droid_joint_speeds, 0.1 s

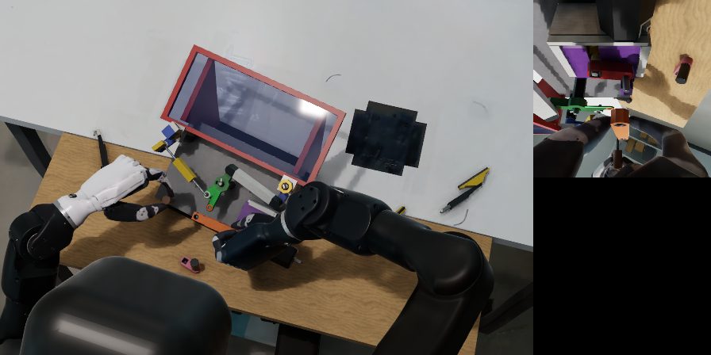R joints -94 -31 103 0 -105 -7 -47, 375 44 143, 41 67 -62, -89 15 -43, 13, tips 1 93 167, 1 131 179, -12 97 120, -32 101 120, -51 103 119. L joints -15 22 13 -34 24 11 -53, 385 154 181, 15 -75 -65, 89 -18 41, 12, tips -13 112 155, -13 153 160, 5 116 106, 20 117 104, 41 119 105. Camera -16 -147 1315, 39 13 -91, 31 -95 0

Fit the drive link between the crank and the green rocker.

[-0.02, 0.00, -0.01, -0.01, 0.02, -0.02, 0.01, 1.00, 0.000, 0.000, 0.000, 0.000, 0.000, 0.000, 0.000, 0.000, 0.000, 0.000, 0.000, 0.000, 0.000, 0.000, 0.000, 0.00, 0.00, 0.00, 0.00, 0.00, 0.00, 0.00, 1.00, 0.000, 0.000, 0.000, 0.000, 0.000, 0.000, 0.000, 0.000, 0.000, 0.000, 0.000, 0.000, 0.000, 0.000, 0.000]
